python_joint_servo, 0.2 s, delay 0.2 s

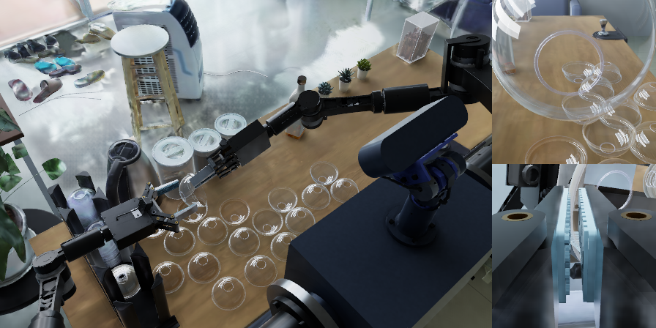R joints -17 55 -82 151 35 -4, 479 71 310, 12 94 -32, 14 -34 -93, 4. L joints 27 50 -55 5 -76 -64, 486 101 269, -5 -100 -6, -100 5 -1, 83. Camera -120 393 1114, 53 -42 -74, -62 -79 0
right.servo_j([-0.293, 0.951, -1.431, 2.636, 0.611, -0.065])
right.gripper.move(0.004)
left.servo_j([0.465, 0.879, -0.959, 0.081, -1.322, -1.115])
left.gripper.move(0.083)

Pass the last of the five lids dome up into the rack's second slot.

right.gripper.move(0.002)
left.servo_j([0.465, 0.876, -0.977, 0.082, -1.304, -1.110])
left.gripper.move(0.084)
